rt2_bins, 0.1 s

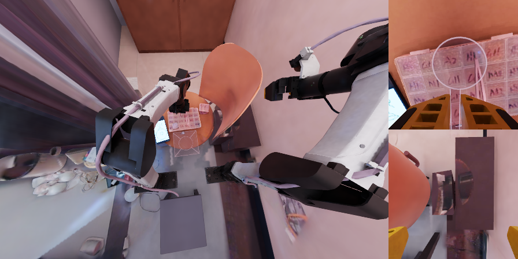R 278 -346 313, 46 1 -89, 1 -100 -1, 94. L 354 30 88, 14 -3 -99, -12 -99 2, 7. Camera 63 15 631, 30 -9 -95, -11 -99 6

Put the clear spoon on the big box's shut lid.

0 128 128 128 128 128 128 0 123 118 129 128 130 136 248
